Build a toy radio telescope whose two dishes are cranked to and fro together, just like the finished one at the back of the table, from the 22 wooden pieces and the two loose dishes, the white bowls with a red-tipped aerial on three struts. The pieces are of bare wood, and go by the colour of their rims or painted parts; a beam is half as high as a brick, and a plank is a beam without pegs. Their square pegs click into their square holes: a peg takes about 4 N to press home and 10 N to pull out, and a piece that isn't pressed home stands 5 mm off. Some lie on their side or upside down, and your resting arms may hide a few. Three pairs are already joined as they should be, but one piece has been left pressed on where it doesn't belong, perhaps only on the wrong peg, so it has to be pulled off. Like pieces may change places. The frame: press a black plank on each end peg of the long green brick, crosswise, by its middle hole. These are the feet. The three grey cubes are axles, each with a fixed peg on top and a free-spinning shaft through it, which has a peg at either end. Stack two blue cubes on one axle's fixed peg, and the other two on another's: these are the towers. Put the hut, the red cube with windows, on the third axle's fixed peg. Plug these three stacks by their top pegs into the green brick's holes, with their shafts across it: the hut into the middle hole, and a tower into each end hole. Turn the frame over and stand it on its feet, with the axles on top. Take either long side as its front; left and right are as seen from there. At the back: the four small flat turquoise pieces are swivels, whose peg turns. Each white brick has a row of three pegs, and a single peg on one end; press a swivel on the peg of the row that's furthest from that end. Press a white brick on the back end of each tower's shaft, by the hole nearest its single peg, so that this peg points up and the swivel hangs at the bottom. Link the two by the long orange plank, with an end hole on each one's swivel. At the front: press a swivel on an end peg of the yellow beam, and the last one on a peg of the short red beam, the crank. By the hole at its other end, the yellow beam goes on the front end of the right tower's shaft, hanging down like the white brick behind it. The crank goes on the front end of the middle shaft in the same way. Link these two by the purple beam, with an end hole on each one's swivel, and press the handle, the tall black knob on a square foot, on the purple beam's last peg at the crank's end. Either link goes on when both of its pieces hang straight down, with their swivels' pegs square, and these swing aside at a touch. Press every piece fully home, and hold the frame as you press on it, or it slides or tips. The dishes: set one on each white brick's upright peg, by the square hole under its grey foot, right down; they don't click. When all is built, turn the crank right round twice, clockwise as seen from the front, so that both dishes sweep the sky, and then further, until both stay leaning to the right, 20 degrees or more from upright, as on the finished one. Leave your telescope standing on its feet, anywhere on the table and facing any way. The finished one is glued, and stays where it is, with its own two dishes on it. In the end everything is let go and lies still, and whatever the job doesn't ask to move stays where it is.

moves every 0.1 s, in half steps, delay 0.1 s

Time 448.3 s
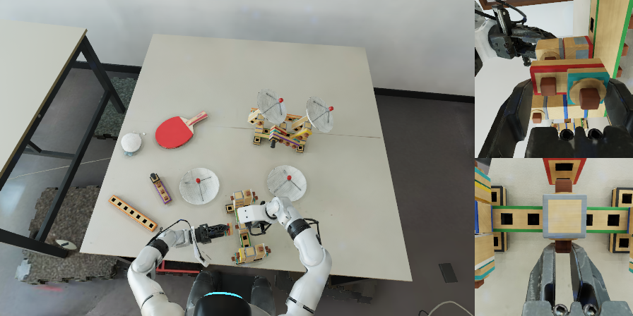C562 R517741312452587489480502598013e554686278 L499743310598501520498600503063e438714274

hold
L502500500
L504500500
L506500502
L506500502
L506500504
L508498503
L508498503
L506498504
L506496504
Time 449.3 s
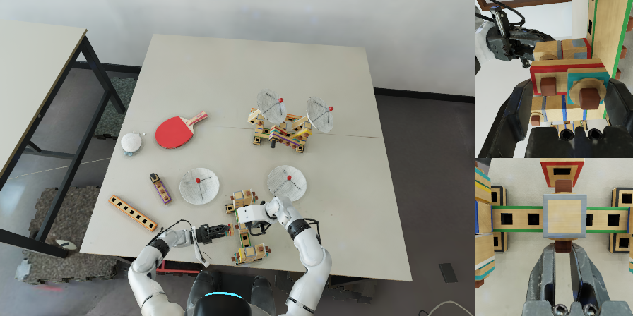C562 R517741312452587489480502598013e554686278 L500744310598502520498600503063e438714274

L504496504
L504496504
L504496504
L502496504
L502496504
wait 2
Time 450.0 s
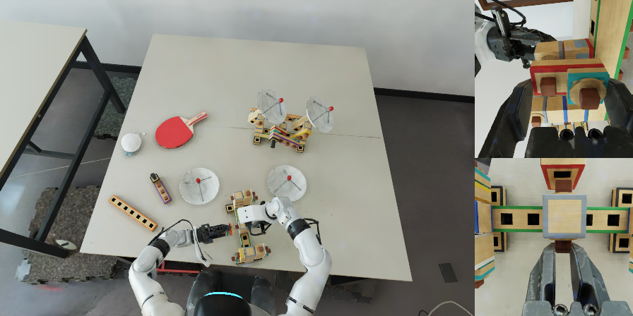C562 R517741312452587489480502598013e554686278 L500743310598501520498600503063e438714274

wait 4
L502500502
L504500502
L504500502
L504500500
hold
hold
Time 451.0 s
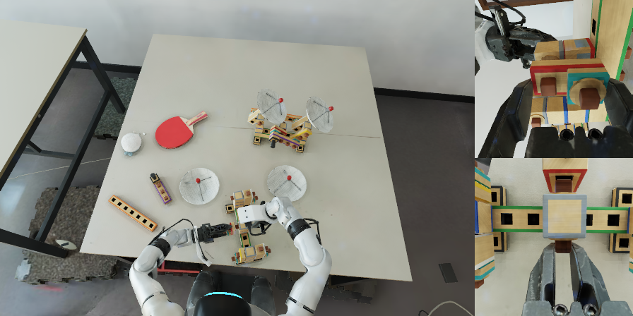C562 R517741312452587489480502598013e554686278 L501743310598501520498600503063e439714275

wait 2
L502500500
L504500500
L504500502
L504500502
L504500502
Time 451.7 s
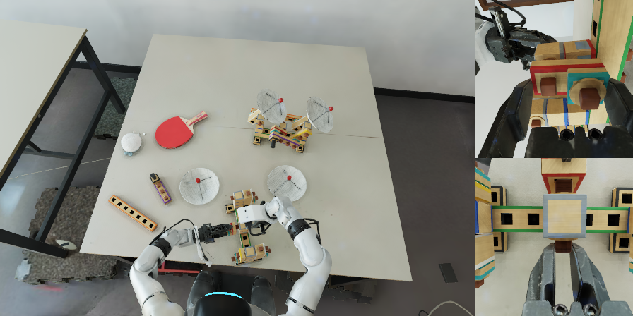C562 R517741312452587489480502598013e554686278 L502743310598501520498600503063e439714275

L506500502
L506500502
L506500502
L504500500
hold
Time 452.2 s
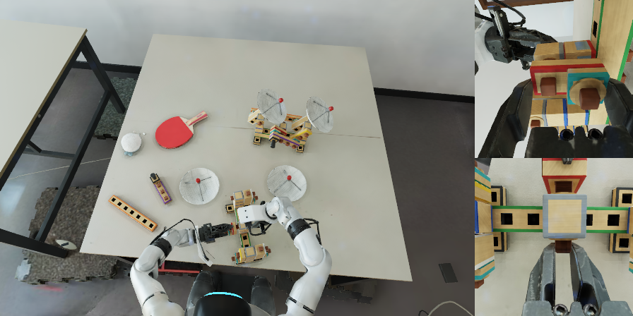C562 R517741312452587489480502598013e554686278 L502743310598501520499600502063e439714275

L504500500
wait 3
R496500496 L508498499
R494500496498498502490 L514498501
R494500496 L514498501
R490498495 L516496499500502498490
R483498493498494504490 L518496499
R483498493498494504490 L518496497
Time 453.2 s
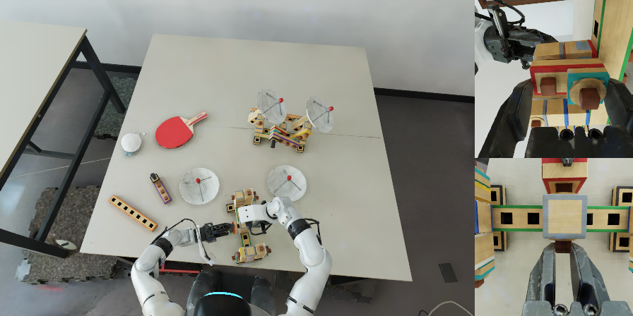C562 R518741313453588490482502598013e554686278 L503743311598501521498600503063e440714275

R483498493498494504490 L516496497
R483498491498494504490 L512496495
R483498491498494504490 L512496495
R481498491498494506490 L512496495
R481498491498494506490 L512496495
R481498491498494504490 L512496495
R481498491498494504490 L512496495
R481498491498494504490 L512498495
R481498491498494504490 L512496495
R481498491498494506490 L512496495
R481498491498494506490 L512496495
R481498491498494506490 L512496495
R481498491498494504490 L510496495
R481498491498494506490 L512496495500506500490
R479498491498492506490 L512496495500508500490
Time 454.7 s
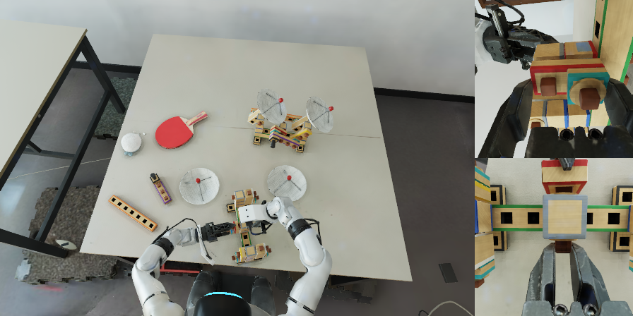C562 R518741313453588490482502598013e554686278 L504743311598501521498600503063e440714275

R477496490498492506490 L512496495500508500490
R477496490498492506490 L510496493500508500490
R475496490498492506490 L510496493500508500490
R475496490498492506490 L510496493502506500490
R477496490498492506490 L510496493
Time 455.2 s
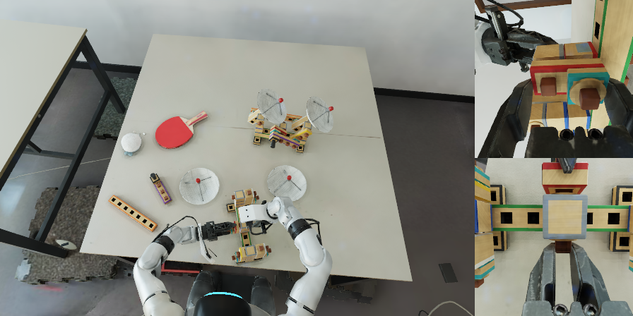C562 R518741313453588490482501598013e554686278 L505743312598503518497600502063e441714276

R477496490498492506490 L510496493
R477496490498492506490 L510496493
R477496490498492506490 L509496491
R477496490498492506490 L510496493
R475496490498492506490 L510496493
R477496490498492506490 L510496493
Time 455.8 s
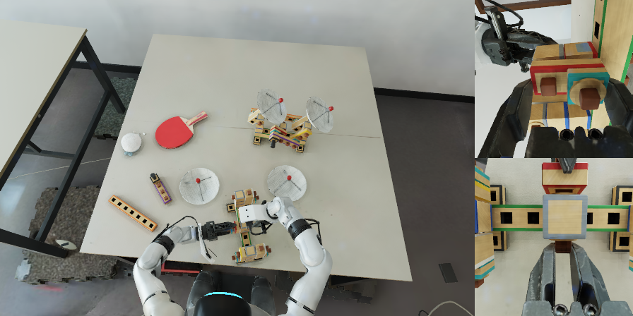C562 R518741313453588490482501598013e554686278 L505743312598503518496600503063e441714276

R477496490498492506490 L510496493
R477496490498492506490 L509496491
R477496490498492506490 L509496491
R477496490498492506490 L510496493
R475496490498492506490 L511496491
R473496488498490506490 L511496491
R473496488498490506490 L511494491500506496490
R471496488499490508490 L513494491500506496490
R471496488499490508490 L511496491500506496490
R471496488499490508490 L511494491
R471496488499490508490 L511494491
R471496488499490508490 L511494491
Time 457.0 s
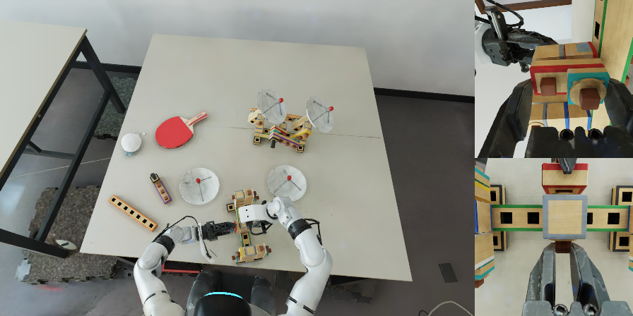C562 R518741313453588490482501598013e554686278 L505743312598503518497600503063e441714276

R471496488499490508490 L512494493
R471496488499490508490 L511494491
R471496488499490508490 L511494491
R471496488499490508490 L511494491
R471496488499490508490 L511494491
R471496488499490508490 L511494491
R471496488499490508490 L511494491
R471496488499490508490 L511494491
R471496488499490508490 L511494491
R471496488499490508490 L511494491
R469494488499490508490 L513494491
R467494486497488508490 L513494491
R467494486497488508490 L513492491
R467494486499488508490 L513492491
R467494486499490508490 L513492491500506496490
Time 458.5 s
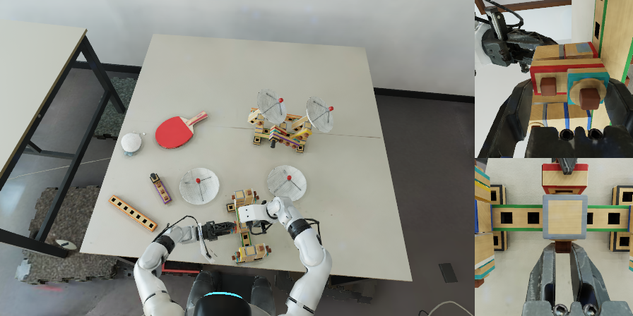C562 R518741313453588490482502598013e554686278 L505743312598503518497600503063e442714277

R467494486499488508490 L513494491500506496490
R467494486499488508490 L513494491500506496490
R467494486499488510490 L513492491
R467494486499488510490 L513492491
R467494486499488510490 L513492491
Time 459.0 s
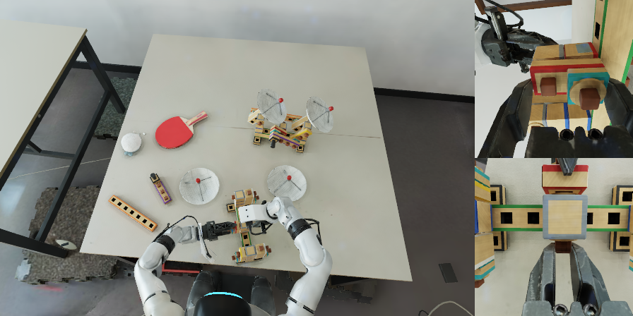C562 R518741313453588490482501598013e554686278 L505743312598503518497600503063e442714277

R467494486499488508490 L513494491
R467494486499488508490 L513492491
R467494486499488508490 L511492491
R467494486499488508490 L513494491
R467494486499488508490 L513492491
R467494486499488508490 L511492491
R473496488499490508490 L507494491500504498490
R479498491498492506490 L505496492
R485498493498494504490 L502498494500502500490
R490500495498496502490 L498500494
R496500494 L498500494
R498500496498498500490 L496502496
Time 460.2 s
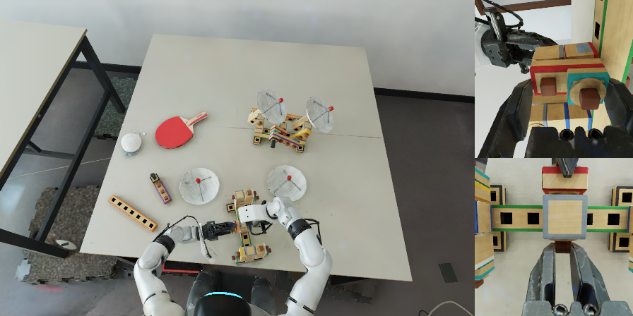C562 R518741313453588490482501598013e554686278 L505743312598503518496600504063e442714277

R498500494 L496502494
R496502494 L496502496
R496502494 L496500496
R496500496 L496502494
R496500494 L496502494
R496500494 L496502496
R496502494 L496500496
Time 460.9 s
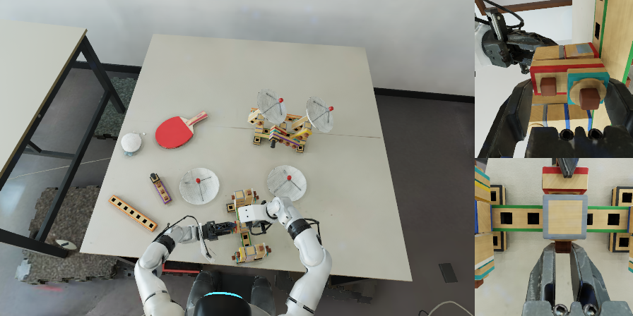C562 R518741313453588490482501598013e554686278 L505743312598502517497600504063e442714277

R496502494 L498500496
R498502494
R498502496
R498502496
R500500496
R500502496
R500502496498500500514 L500500500498498500521
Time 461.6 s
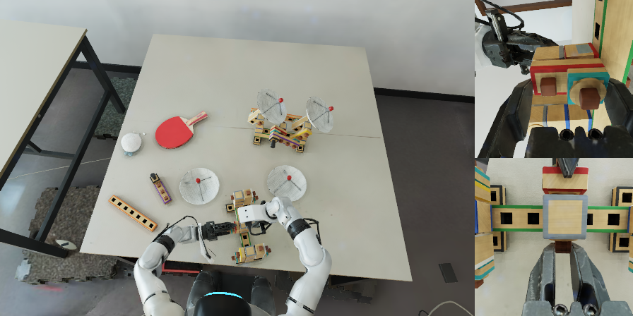C562 R517741313453588490481501598013e553686278 L505743311598503517497600504063e442714277

R500500496498500500511 L500500500498498500521
R500500496498500500508 L500500502500498500517
R496490502 L497502510
R496490504 L497502510
R496490504 L498502506
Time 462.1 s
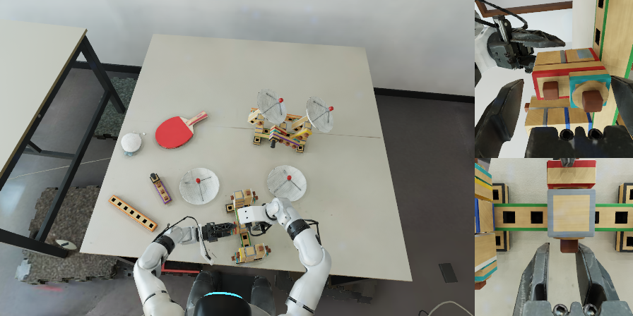C562 R518743312454588488481503598023e554686278 L505743310599502516497600503082e441714276

R496492504 L498500504
R502484504 L470498496498498498500
R508474503 L439496492498496496500
R506480502 L451494487
R506480500 L455490481491492489500
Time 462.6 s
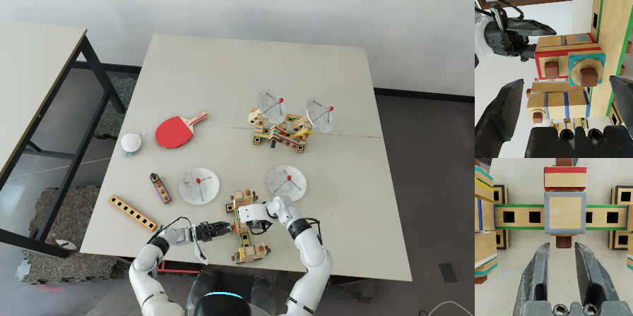C562 R518739313453587489481502598023e554685278 L498743311598502521498600503082e438713274

R508476501 L442484478485484481500
R508480501 L453484485489484483500
R508478501 L468478494491482479500
R510474503 L472478496486478475500
R512468505 L460480497480472473475
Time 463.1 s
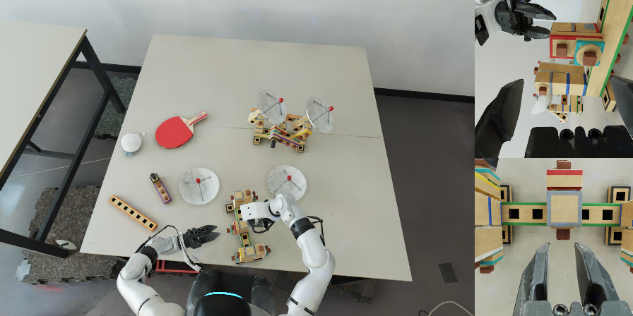C562 R519735313453587489480502598023e555682277 L488741308595493532509599494082e431712268

R512468505 L462478499482470471475
R512472503 L462478501482470471485
R510478503 L460482503482470471500
R506488502 L462482505480470471500
R504494502 L462486503480470471500
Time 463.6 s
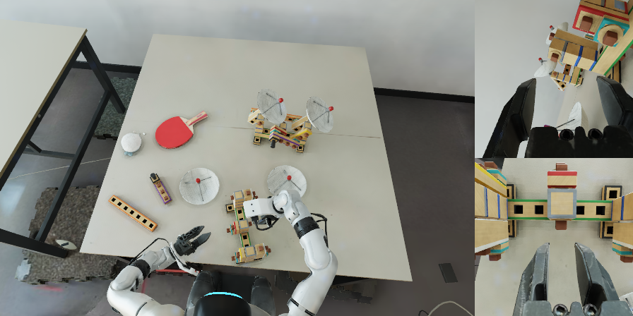C562 R521729313453587489480502598023e555680276 L479737308582482554531594484058e426712261

L460486505480468471500
L460488507480468473500
L460490507480470473500
L462492507480470471500
L462496509480470471500
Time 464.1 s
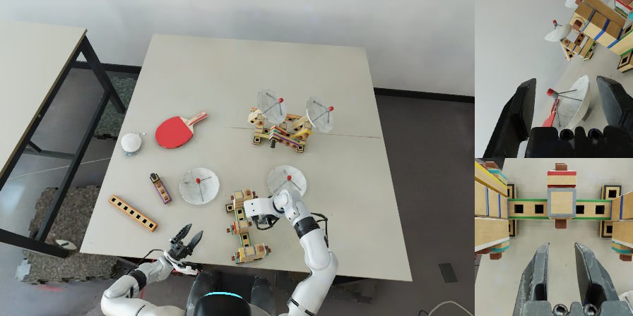C562 R522728313453587489481502598023e555680276 L470735310562477575554582480058e423712255

L463498511480468473500
L463500513480468473500
L463500511478470473500
L465502512478470473500
L465504512478470473500e497504484
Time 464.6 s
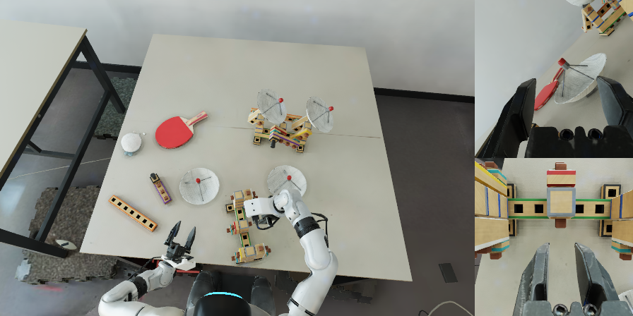C562 R522728314453587489481502598023e555679276 L462735313538480590573566484058e422712253

L467508514478470473500e499508486
L469506518480470473500
L473504520480470473500
L471510518478470471500
L471510520480470471500
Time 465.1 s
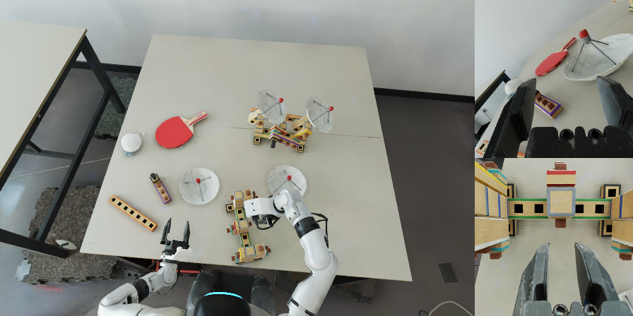C562 R522728314453587489481502598023e555679276 L455736317511490599587548495058e422713251

L473512522480470471500
L474512524480470473500
L474514524480470473500
L474514526480470473500
L476516528478470473500
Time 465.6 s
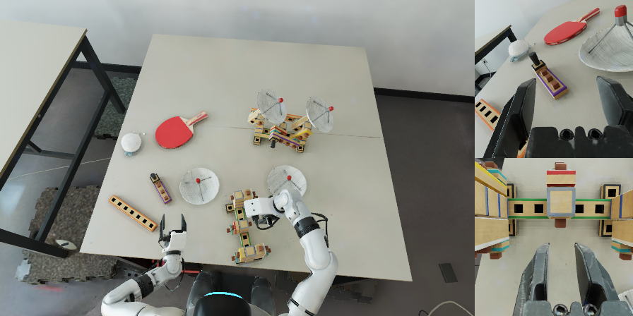C562 R522728314453587489481502598023e555679276 L448739323487506599595529511058e423714253

L476516530478470473500
L476518530480470473500
L474520532480470475500
L472520532480470475500
L472520534480468475500
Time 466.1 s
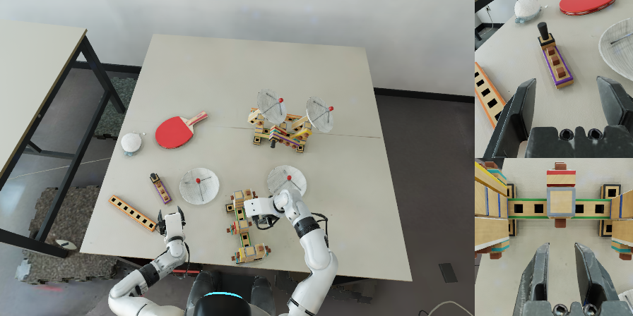C562 R522728314453587489481502598023e555679276 L443743330468526591595512529058e426716259

L474522536480468475500
L475524538480470477500
L476522536483474481500
L480520531487478485500
Re494490500 L487510521493488492500
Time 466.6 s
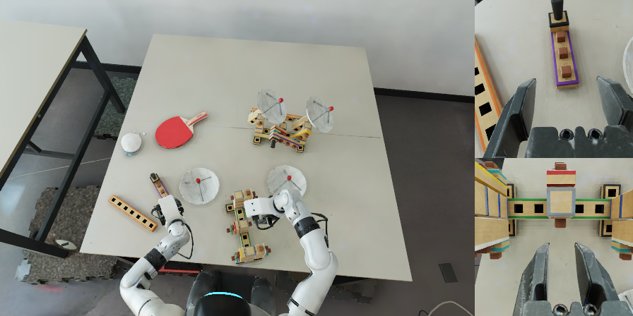C562 R522728314453587489481502598023e555679276 L439748338456546577587501548058e432717266

Re494490500 L487510515498494498500
R502504498 L491508513500498500500
R500506498 L495508516502498500500
L495506516502498500500
L497504514
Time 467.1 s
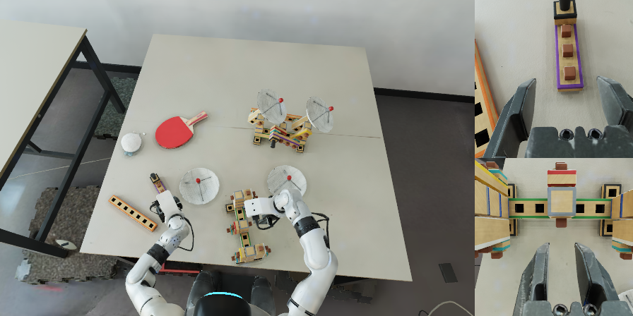C562 R522728313453587489481502598023e555678276 L437753340454551573585500553058e435718269

L495502514502498500500
L497504514
L499500512
L499494508
L503490508
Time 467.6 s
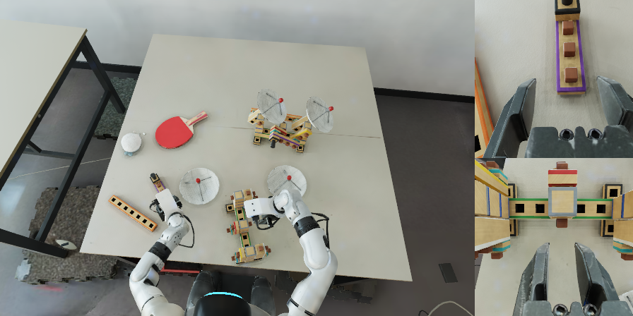C562 R522728313453587488481503598023e554678276 L435755342454553571584500555058e437719270

L505490508
L502490506
L502488506
L502490506
L502492504
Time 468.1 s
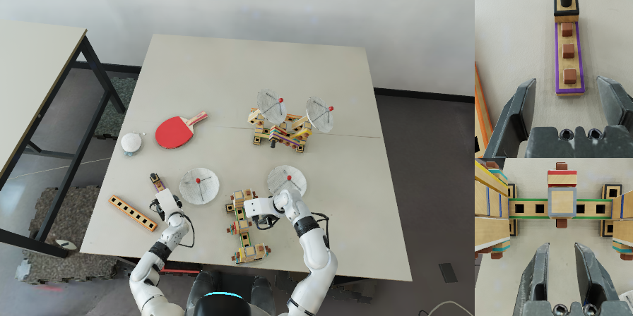C562 R522728313453587489481503598023e554678276 L436755342454552572584499554058e437719270

L500496502
hold
hold
hold
L495512510
L489522521
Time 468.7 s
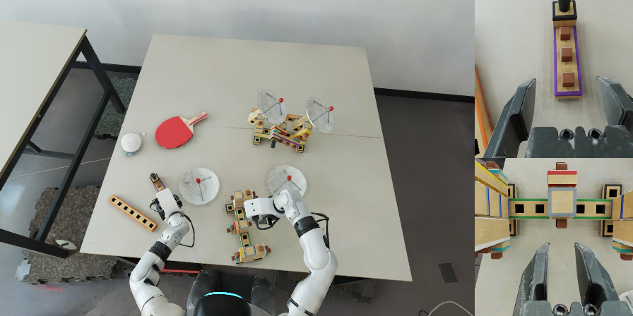C562 R522728313453587489481503598023e554678276 L436754343454551573584499554058e438719270

L485524519
L483524513
L487520511
L489518511
L491516511
